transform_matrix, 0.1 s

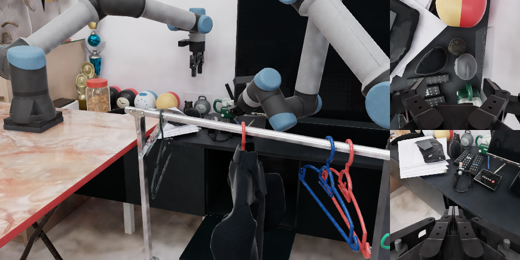R 288 -48 739, 64 45 -62, 57 -82 0, 1. L 776 239 777, 0 1 -100, 100 -4 0, 85. Camera -1286 -336 1213, 91 26 -32, 27 -96 0
right matrix: 0.505 0.574 0.645 0.288 0.355 -0.819 0.450 -0.048 0.786 0.002 -0.618 0.739; gripper: 0.001
left matrix: 0.040 0.999 -0.005 0.776 0.999 -0.040 0.006 0.239 0.006 -0.005 -1.000 0.777; gripper: 0.085

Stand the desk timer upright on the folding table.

right matrix: 0.505 0.574 0.645 0.289 0.356 -0.819 0.451 -0.048 0.786 0.002 -0.618 0.739; gripper: 0.000
left matrix: -0.071 0.997 -0.005 0.785 0.997 0.072 0.005 0.224 0.006 -0.005 -1.000 0.740
